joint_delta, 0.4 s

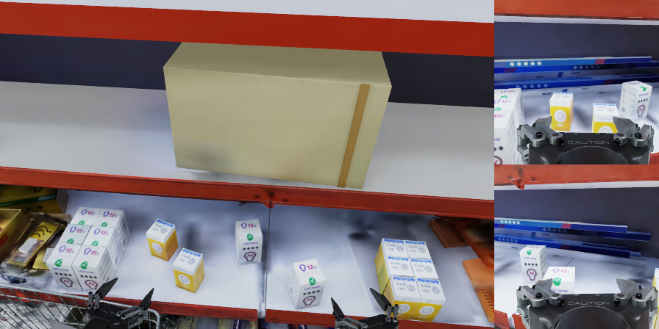R joints -89 58 45 135 36 -29 -1, 460 -243 166, 94 22 -26, 23 -97 1, 95. L joints 83 -44 -40 -129 -49 24 -5, 491 243 161, 92 -29 -27, -30 -95 1, 92. Camera 2 11 913, 77 -3 -63, -2 -100 2

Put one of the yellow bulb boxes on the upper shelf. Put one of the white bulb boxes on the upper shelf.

R602511314456453512620498 L305486719580537499457492
